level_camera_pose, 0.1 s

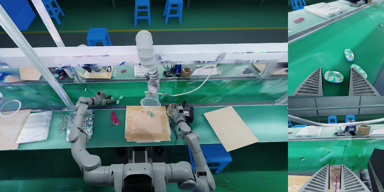R 262 1172 693, -6 45 89, 100 5 4, 25. L -307 1271 836, 55 63 54, 71 0 -71, 63. Camera 1270, 0 83 56, 100 0 0
R565793423494545589600505504025 L423818459555563554571500429063

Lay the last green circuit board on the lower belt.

R565793423494545589600505504026 L426811455559560553567499426065
